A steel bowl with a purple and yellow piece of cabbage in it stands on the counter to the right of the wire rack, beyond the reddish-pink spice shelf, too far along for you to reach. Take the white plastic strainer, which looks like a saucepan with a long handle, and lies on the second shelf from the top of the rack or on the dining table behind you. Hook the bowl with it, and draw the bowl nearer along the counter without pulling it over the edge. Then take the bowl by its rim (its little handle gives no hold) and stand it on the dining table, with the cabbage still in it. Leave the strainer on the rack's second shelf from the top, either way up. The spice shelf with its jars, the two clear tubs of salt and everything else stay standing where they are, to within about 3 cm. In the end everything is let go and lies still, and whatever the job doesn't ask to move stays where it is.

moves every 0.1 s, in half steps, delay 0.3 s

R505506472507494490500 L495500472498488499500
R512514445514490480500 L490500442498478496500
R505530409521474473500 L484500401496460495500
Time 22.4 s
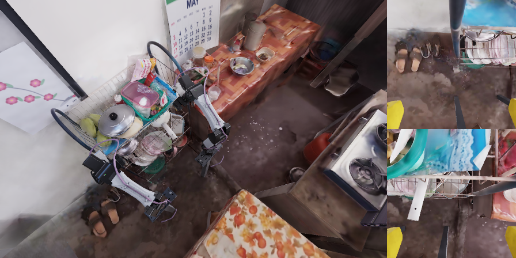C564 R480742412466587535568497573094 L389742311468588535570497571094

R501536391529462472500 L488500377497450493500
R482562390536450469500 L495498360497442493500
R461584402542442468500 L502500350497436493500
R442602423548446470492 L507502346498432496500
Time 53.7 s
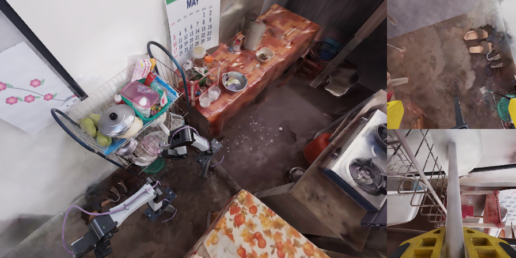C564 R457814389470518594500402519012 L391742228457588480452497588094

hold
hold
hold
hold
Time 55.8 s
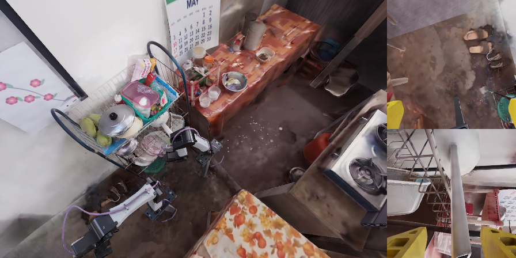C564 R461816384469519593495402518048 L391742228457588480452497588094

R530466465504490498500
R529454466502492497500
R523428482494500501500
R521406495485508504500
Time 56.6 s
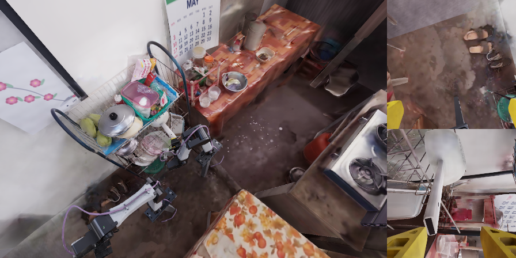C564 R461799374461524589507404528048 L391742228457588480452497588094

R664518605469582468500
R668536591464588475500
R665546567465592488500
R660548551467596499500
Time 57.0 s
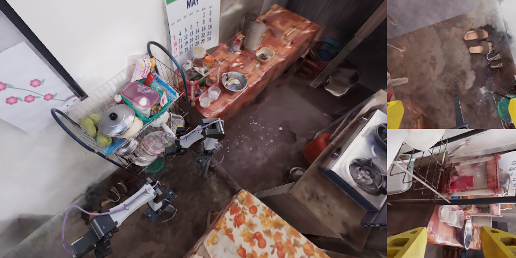C564 R480791393498537593517409537048 L391742228457588480452497588094

R650550534473596510500
R642550524479596517500
R629548517487596522500
R615546517494596530500
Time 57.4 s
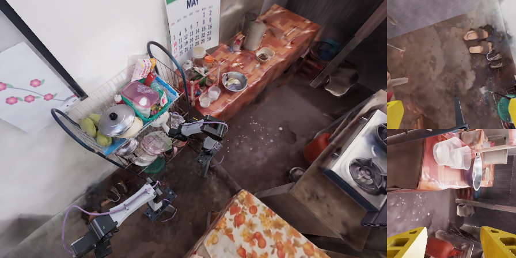C564 R506797405546550573539414534048 L391742228457588480452497588094

R600542528505594535500
R589538540513592541500
R585536564523588543500
R585536584531586546500
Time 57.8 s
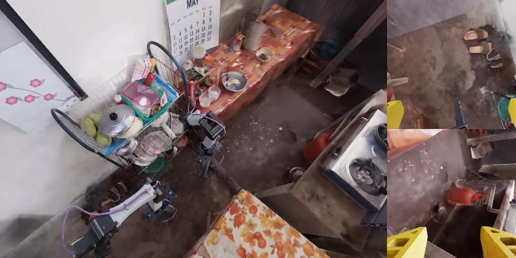C564 R529803408572560537562422507048 L391742228457588480452497588094

R588536615540576548500
R591536639547570548500
R589536655551556543500
R587538666553544539500
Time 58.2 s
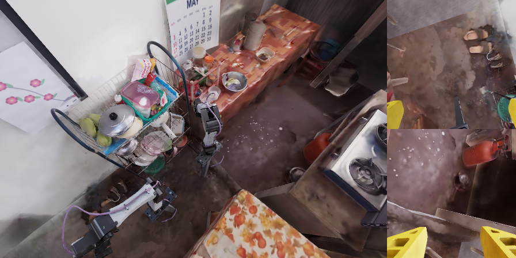C564 R546807420570571509568438461048 L391742228457588480452497588094

R586538667554532538500
R586536670556526535500
R589534672559518534500
R591532676561512531500
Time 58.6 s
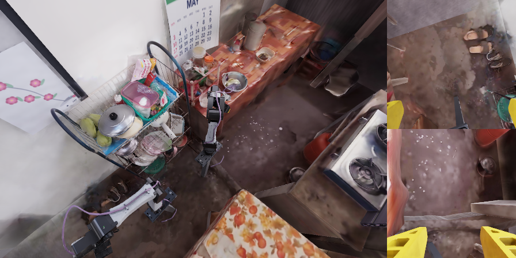C564 R564811444559581509559465427048 L391742228457588480452497588094

R593530675563506529500
R595528674563502525500
R589526660561496521500
R583524646557492516500
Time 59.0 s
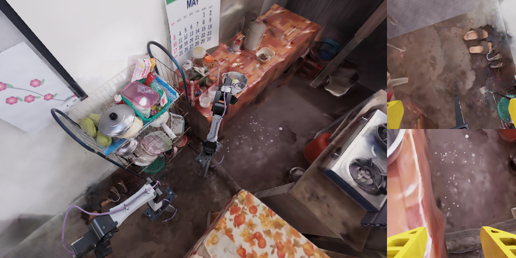C564 R581815470550583526551497414048 L391742228457588480452497588094

R566524615548492512500
R555522592539492508500
R528516558525492506500
R510508539518492503500
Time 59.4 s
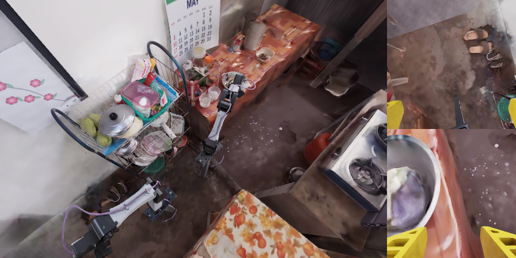C564 R597819491545576547548524416048 L391742228457588480452497588094

R498504523512492501500
R498504520508492499500
R497508518507494500500
R499510516504494501500
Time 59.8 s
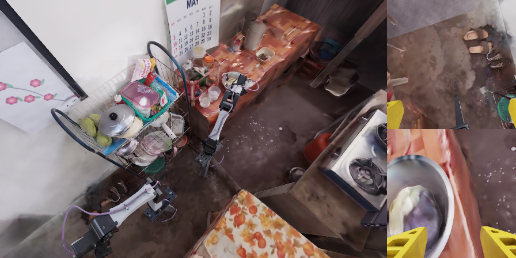C564 R601820496543573554548532418048 L391742228457588480452497588094

R499510512504494501500
R500510507
R500506503
hold
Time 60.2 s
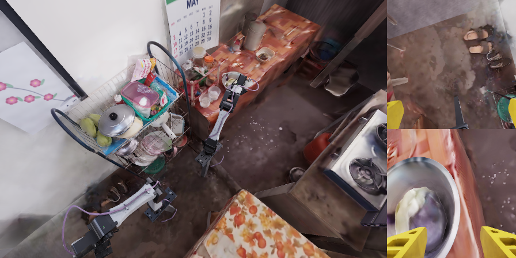C564 R601821498541572556549534420048 L391742228457588480452497588094

hold
R502504497
R501506496
R501504496
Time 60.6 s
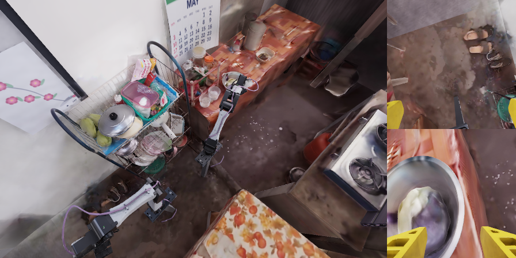C564 R601821499541571558551536421048 L391742228457588480452497588094

R500504497
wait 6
R506526509497502500495
R512548521498502499495
R515564530498502499492
R517558529498502499495
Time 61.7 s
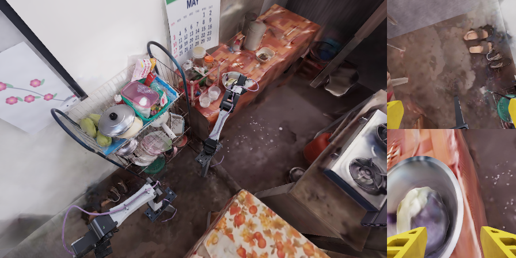C564 R601822499541571558551535421047 L391742228457588480452497588094

R515538528
R513514526
R513502524504502498495
R510502521502502497495
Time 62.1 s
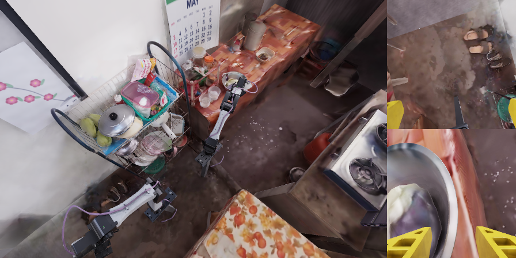C564 R603835502540573556550534420040 L391742228457588480452497588094

R507506517
R506510512
R503508510
R505506511
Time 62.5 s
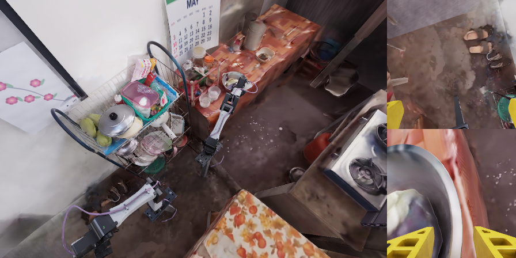C564 R604837506541571557551535421035 L391742228457588480452497588094

R504504512
R504500512
R501498506500502500464
R500494503500502500464
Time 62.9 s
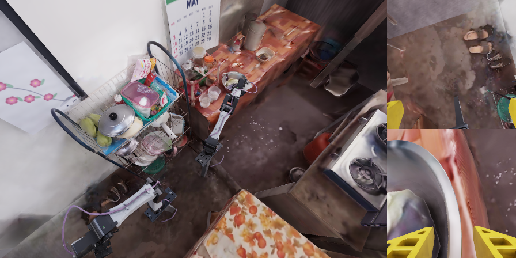C564 R605840507541571557550535421035 L391742228457588480452497588094

R500500497497502500486
R498500499499500502491
R498500499499500502491
R498500499499500502491
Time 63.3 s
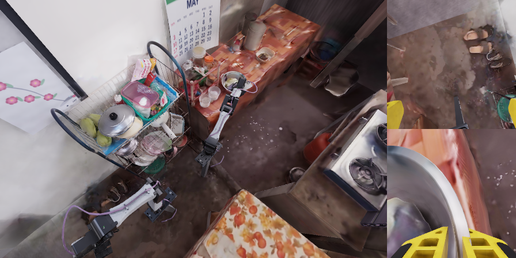C564 R606840508541571557551535421009 L391742228457588480452497588094

hold
hold
hold
hold
R500482500
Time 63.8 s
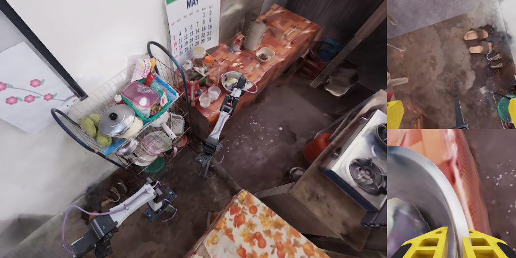C564 R605840508541571557550534421009 L391742228457588480452497588094

R500466497
R504442488
R506420477
R511402466
R520382465507500497491
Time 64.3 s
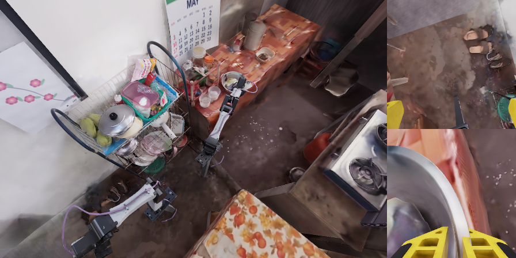C564 R605840507541572556550534420009 L391742228457588480452497588094

R522384486513500495491
R521386508519500494491
R519390528523500492491
R512390535524500490492
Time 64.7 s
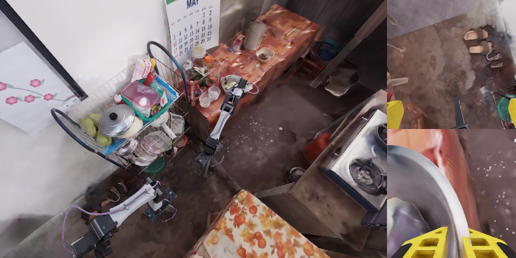C564 R605839497538579549549527417009 L391742228457588480452497588094

R512390535524498490492
R512390535524498490492
R514392536524500490492
R514394539526500491492
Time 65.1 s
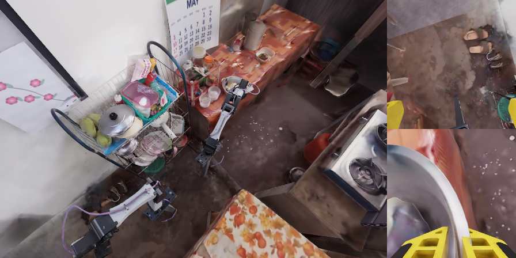C564 R606839496538579548548527417009 L391742228457588480452497588094

R516400540526500491492
R515412538524500490492
R513436531520500492492
R508464523515500496492
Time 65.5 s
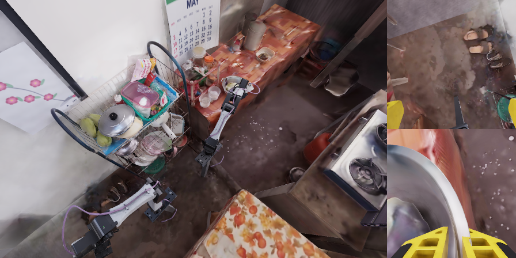C564 R606834496539578549549528417009 L391742228457588480452497588094

R502494511507500500492
R498510503
R497514500
R500514500
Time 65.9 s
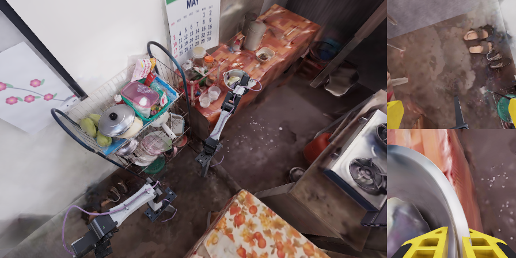C564 R608824500542571556550533420009 L391742228457588480452497588094

R501512498
R507490480494488501492
R511468459489478502492
R514430427487456501492
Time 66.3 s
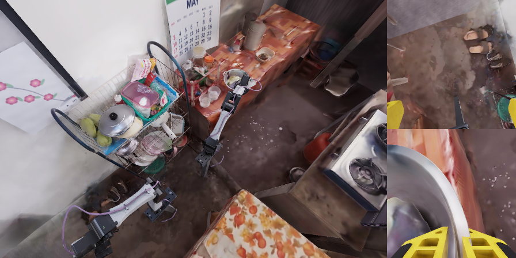C564 R608824501542571556550534420009 L391742228457588480452497588094

R515392398487442501492
R489348373494422498492
R458322361501410498492
R402336354502402501492
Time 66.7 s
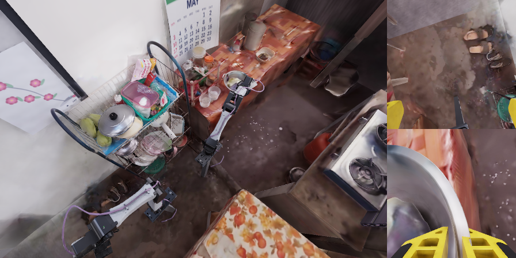C564 R610820492531576557560531426009 L391742228457588480452497588094

R357364351498396506492
R314412348494398513492
R288450342486402520492
R278474332483410525492
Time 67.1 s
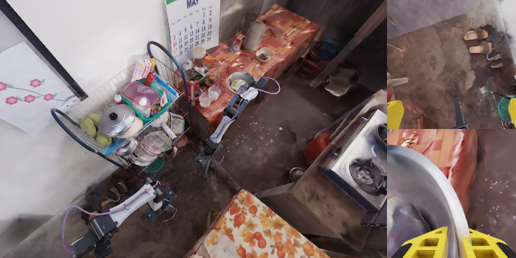C564 R611786470517570569584527452009 L391742228457588480452497588094

R277476330482416529492
R275478330484424530492
R268478333483428532492
R256486339480430535492
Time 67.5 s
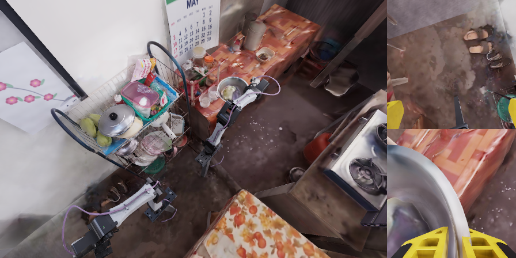C564 R586771449492572569597521489009 L391742228457588480452497588094

R250490345477432540492
R241498353473430542492
R236502357471430545492
R240506355466428545492
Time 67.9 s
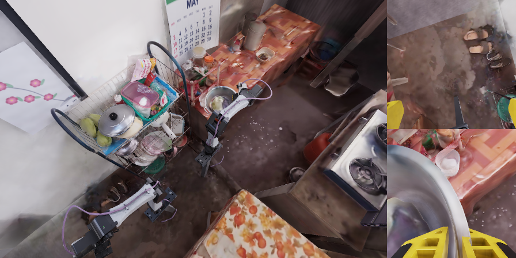C564 R560760429477574564597514519009 L391742228457588480452497588094

R249508349463430542492
R263510337458426539492
R277514327452422534492
R306520313446418528492
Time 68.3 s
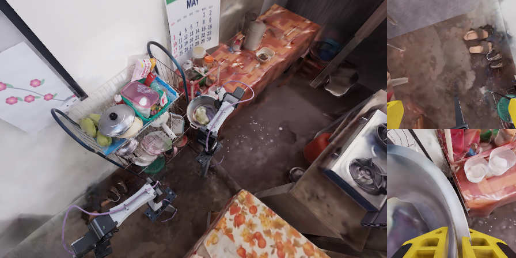C564 R525755414457573553584510554009 L391742228457588480452497588094

R335528307441414518492
R374538300442412506492
R400544298445408495492
R435554300450406484492
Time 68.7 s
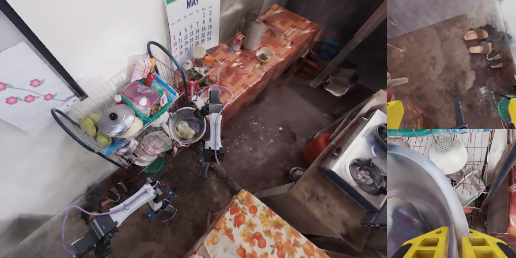C564 R491751392433570526545510589009 L391742228457588480452497588094

R458558305458404476492
R485566309467404470492
R503568311475404466492
R527574311482404463492
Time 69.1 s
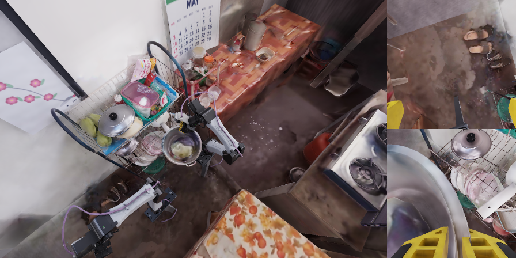C564 R475751360429567478485516598009 L391742228457588480452497588094

R540578313489404460492
R564582311495404462492
R583582309501406464492
R601584310506412467492
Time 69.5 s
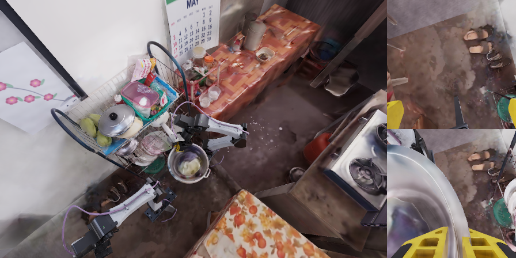C564 R474755328456567440432519571009 L391742228457588480452497588094

R615582315511418471492
R619584322514434473492
R619588327518444474492
R614584331518460478492
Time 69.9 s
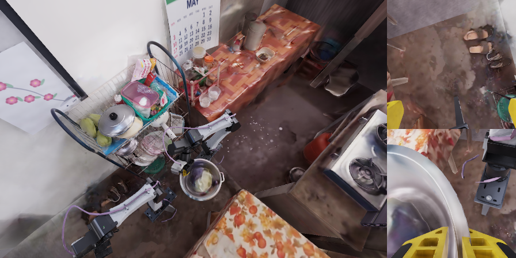C564 R488761294498567426405522523009 L391742228457588480452497588094

R609578327517470483492
R604574326512484486492
R605578325511492488492
R606592335512504489492
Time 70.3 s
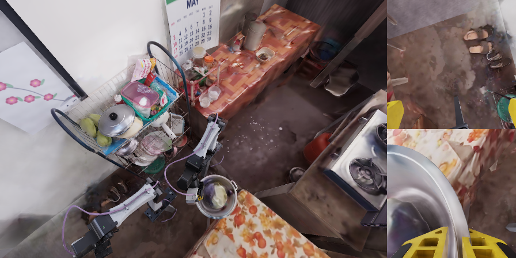C564 R508772265525570433404527493009 L391742228457588480452497588094

R606604342516512491492
R596608367516516491492
R585608386516520494492
R563596420515518496492
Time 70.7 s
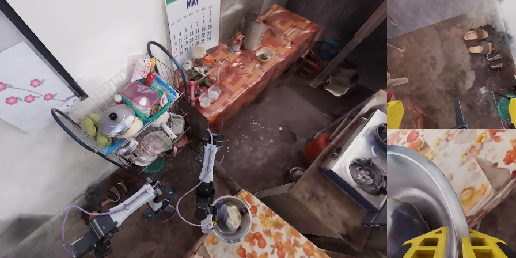C564 R527781235530570435405529487009 L391742228457588480452497588094

R550584440514514498492
R526562470511510498492
R509548487511508498492
R498540499510504500492
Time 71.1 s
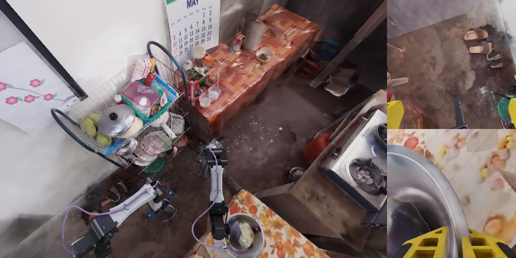C564 R541792219528571435405531493009 L391742228457588480452497588094

R499538502510502500492
R499538502510500500492
R500538503512500501492
R499538504510500500492
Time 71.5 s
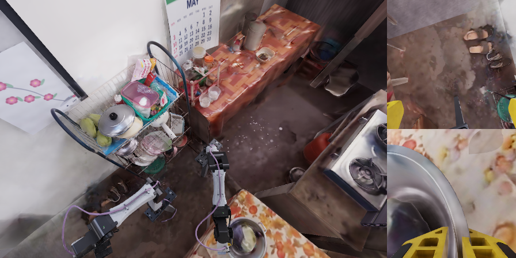C564 R542794217527571434405532496009 L391742228457588480452497588094

R500530507510500500492
R499520509507500500492
R501510508
R500506507
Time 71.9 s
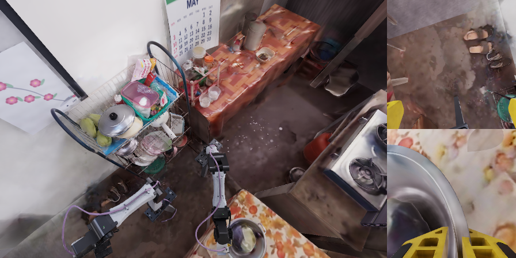C564 R542797217526572436405532497009 L391742228457588480452497588094

R501504506
R499504504
R500502503
hold
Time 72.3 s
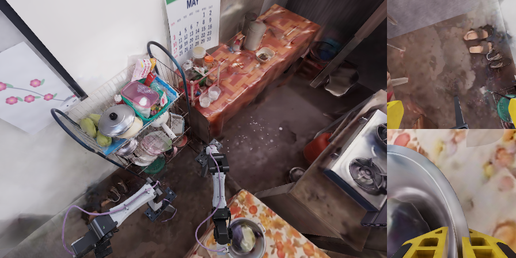C564 R542798217526573437405532497009 L391742228457588480452497588094

hold
hold
hold
R500506500
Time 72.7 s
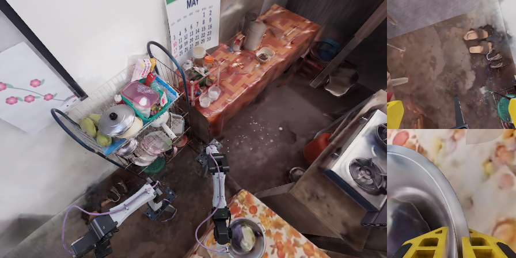C564 R542799218526574438405532498009 L391742228457588480452497588094

R500512500
R500518500
R500522500
R502528501
R502530501
R500532503
R500534503
R500534503
R500532503
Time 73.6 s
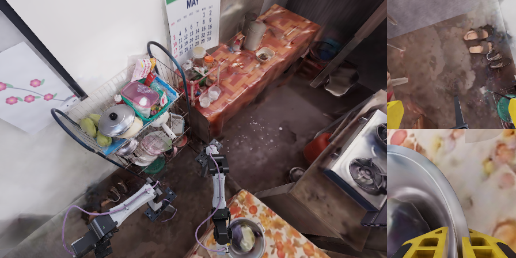C564 R542801217526574438405532498009 L391742228457588480452497588094

R500532503
R499532504
R499532504
R499532504
